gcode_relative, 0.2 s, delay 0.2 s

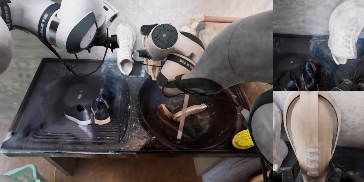R 624 -92 156, 65 -4 -76, 2 -100 7, 59. L 569 137 231, 43 3 -90, 4 -100 -1, 89. Camera -2 7 707, 61 -2 -79, -1 -100 2

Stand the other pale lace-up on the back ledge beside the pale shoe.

T1 G91 G1 X2.6 Y1.7 Z-1.3 A1.2 B-0.6 C-1.2 S17.8
T2 G91 G1 X0.0 Y0.0 Z0.0 A0.0 B0.0 C0.0 S88.8
